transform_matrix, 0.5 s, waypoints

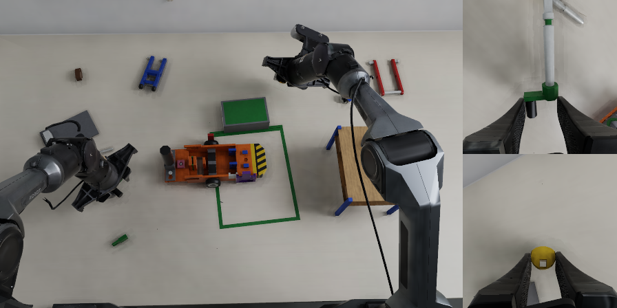R 557 -140 56, 42 28 -86, -15 -92 -37, 30. L 293 247 42, 11 -6 -99, 74 -66 12, 39. Camera 3 3 850, 41 -1 -91, -2 -100 0
right matrix: 0.896 -0.151 0.418 0.557 -0.285 -0.917 0.278 -0.140 0.341 -0.368 -0.865 0.056; gripper: 0.030
left matrix: 0.661 0.742 0.110 0.293 0.750 -0.659 -0.056 0.247 0.031 0.120 -0.992 0.042; gripper: 0.039

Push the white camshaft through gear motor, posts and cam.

right matrix: 0.839 -0.476 0.262 0.508 -0.543 -0.763 0.351 -0.118 0.033 -0.437 -0.899 0.073; gripper: 0.000
left matrix: 0.909 0.403 0.105 0.299 0.411 -0.909 -0.065 0.262 0.069 0.103 -0.992 0.059; gripper: 0.000
